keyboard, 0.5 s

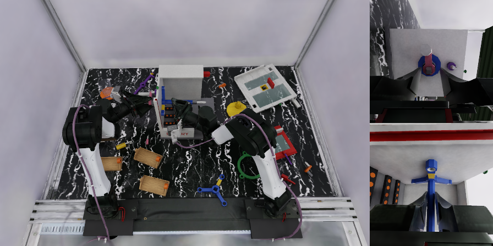R -61 829 602, -87 1 50, 0 -100 1, 18. L -170 825 606, 77 0 64, 0 -100 1, 51. Camera 959, -1 86 52, 100 1 0

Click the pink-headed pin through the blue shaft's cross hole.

R> x18 L> a38 f20 s23 k4 q5 j5 x24
